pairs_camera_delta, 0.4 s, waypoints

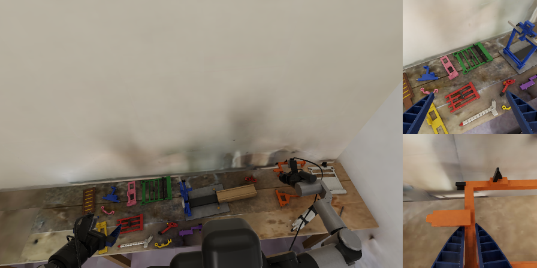R 495 244 1267, -7 -6 100, 100 -3 7, 14. L -380 364 845, 24 -21 95, 96 21 -20, 102. Camera 1203, -3 -65 -76

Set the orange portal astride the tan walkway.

R: position x=-97 y=-54 z=-101 rotation rx=+0.3 ry=-21.2 rz=+12.4 grip=-14
